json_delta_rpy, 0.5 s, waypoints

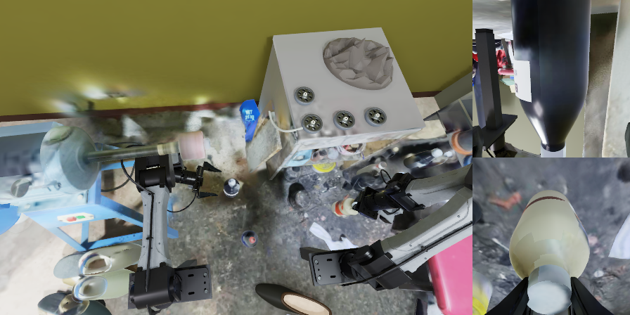R 167 -431 154, 2 4 -100, -84 54 1, 28. L 311 114 123, -23 -95 -22, 97 -23 -1, 97. Camera 121 80 1006, 31 -6 -95, -10 -99 3

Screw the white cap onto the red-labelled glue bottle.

{"right": {"position": {"x": 0.8, "y": -0.9, "z": -3.1}, "rotation": {"roll": 0.1, "pitch": 1.1, "yaw": -26.4}, "grip": 0.00}, "left": {"position": {"x": 0.2, "y": 0.0, "z": 0.1}, "rotation": {"roll": 0.0, "pitch": -0.1, "yaw": 0.0}, "grip": 1.00}}
